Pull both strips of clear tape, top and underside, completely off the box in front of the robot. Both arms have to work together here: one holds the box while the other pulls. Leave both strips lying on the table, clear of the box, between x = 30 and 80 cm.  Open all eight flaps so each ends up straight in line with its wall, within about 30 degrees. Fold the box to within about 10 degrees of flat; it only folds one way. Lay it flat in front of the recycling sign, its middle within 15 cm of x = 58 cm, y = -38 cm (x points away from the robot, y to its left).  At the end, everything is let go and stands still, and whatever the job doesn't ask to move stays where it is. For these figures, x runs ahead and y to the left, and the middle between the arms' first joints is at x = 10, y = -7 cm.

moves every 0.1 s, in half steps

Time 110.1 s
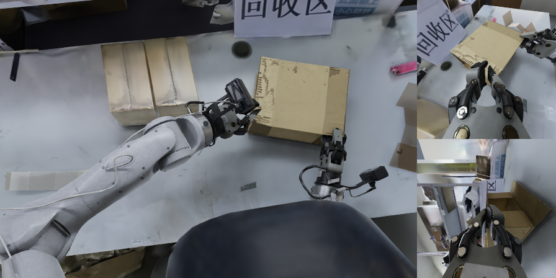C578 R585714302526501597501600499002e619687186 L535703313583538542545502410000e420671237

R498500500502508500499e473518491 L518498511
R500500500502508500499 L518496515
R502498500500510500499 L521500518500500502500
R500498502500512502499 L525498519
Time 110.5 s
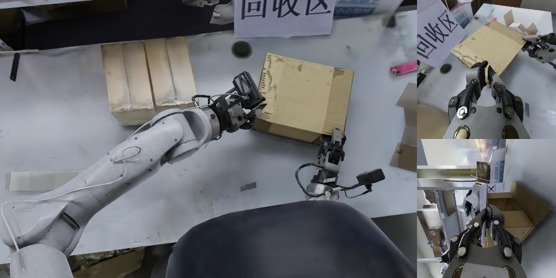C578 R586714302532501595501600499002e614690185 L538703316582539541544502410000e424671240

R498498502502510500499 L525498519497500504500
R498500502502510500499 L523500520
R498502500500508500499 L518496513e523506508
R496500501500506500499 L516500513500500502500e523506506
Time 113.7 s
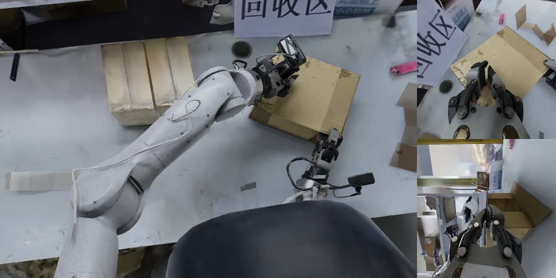C578 R585716302544500590501600499002e604696185 L559707336577550539544501410000e456664254

L506508501
L506506501
L504504499
L504500499
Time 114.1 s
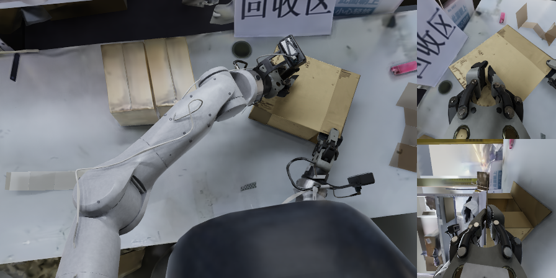C578 R585716302544500590501600499002e604696185 L560708336577551539544501410000e457664254

L504500499
L504498499
L502498498
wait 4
R500500500500502500540 L498512500
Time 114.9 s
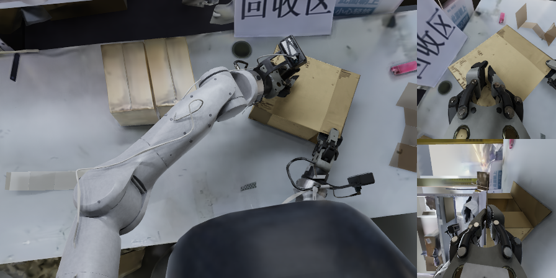C578 R585717302544500590501600499007e604696185 L560708336577550538544501410000e457664254

R500498500500502500540 L496524499
R487496471502500500534 L496528499
R474496441502500500514 L498522500
R488506441493486483500 L500512500
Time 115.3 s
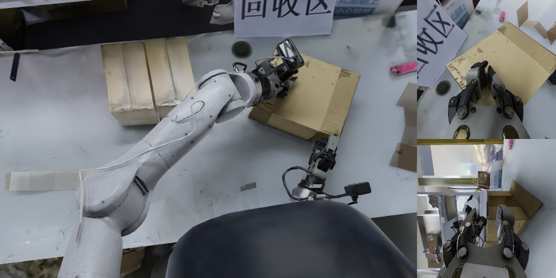C578 R582716296543499590503600499044e605693182 L560711337578549539544502410000e458665254

R509506459486472463500e567448463 L498512498
R535504474485462447500e599426476 L499510496
R546506477483458442500 L499510496
R550504482482456438500 L497512495
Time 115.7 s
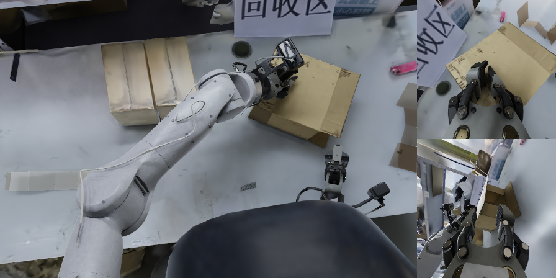C578 R586718291520499598533594494045e621681177 L560711337578549539544502410000e458665254

R545502483482456438500 L499510496
R543504487482454438500 L499510496
R538506490482452438500 L498510498
R528510505490450441500e562390579 L498510498
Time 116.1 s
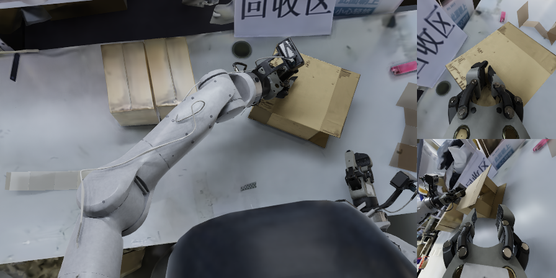C578 R595720288486511598574567503045e643655190 L560711337578549539544502410000e458665254

R517514517497446447500e539414582 L497510495
R516518535510442455500 L497510495
R508522550519434461500 L497510495
R511524565523436463500 L496510497
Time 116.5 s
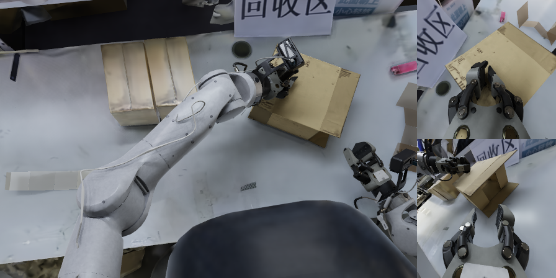C578 R596724293453515587582544537045e647647203 L560711337578549539544502410000e459665254

R513518577524440464500 L496510497
R511512587526442468500 L496510497
R511512589527442470500 L496510497
R510510593527442470500 L496510497
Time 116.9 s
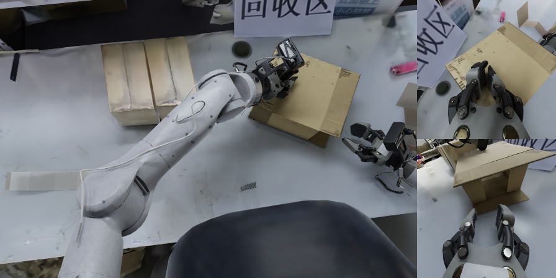C578 R597731305419522554557513581045e640665211 L560711337578549539544502410000e459665254

R506510594527442470500 L496510497
R502502569518462481500e456518624 L496510497
R502492547508482489500e477500575 L496510497
R502486527 L496510497
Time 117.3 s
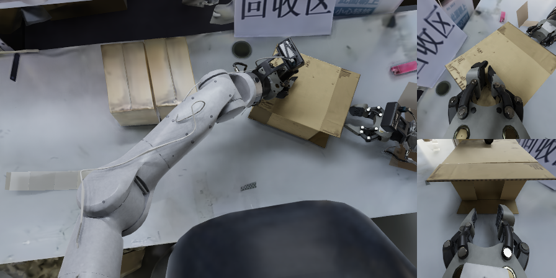C578 R597732315412526539540500592045e633671229 L560711337578549539544502410000e459665254

R497498504 L496510497
L496510497
L496510497
L496510497
L496510497
L496510497
L496510497
L496510497
L496510497
L496510497
R489500506 L496510497
R478500510 L496510497
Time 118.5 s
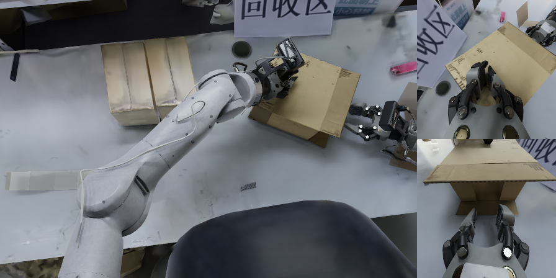C578 R596732316412527539540500592045e632671229 L560711337578549539544502410000e459665254

R472498511 L496510497
R474498512 L496510497
R473498514e499490516 L496508497
R473498514e501488518 L496508497
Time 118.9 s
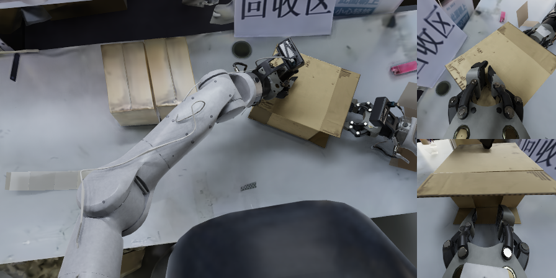C578 R591732318412525539541500591045e632672230 L560711337578549539544502410000e459665254

R487502506 L496508497
R486500508 L496508497
R480500511500498498500 L496508497
R473496514 L496508497
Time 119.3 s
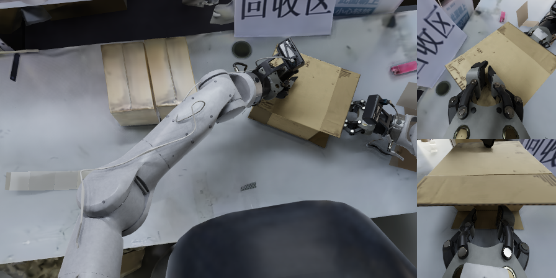C578 R586732320411527538539500592045e631671232 L560711337578549539544502410000e459665254

R473496516e497492518 L496508497
R473496514e499490518 L496508497
R476500510 L496508497
R478498512 L496508497
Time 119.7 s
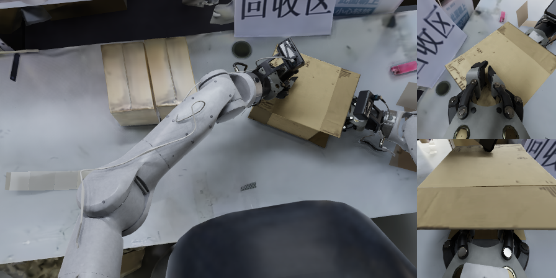C578 R581732322411527538539500592045e631670234 L560711337578549539544502410000e459665254

R473498514 L496508497
R482498509 L496508497
R497496506502500500514 L496508497
R508498501502500500514e504484511 L496508497
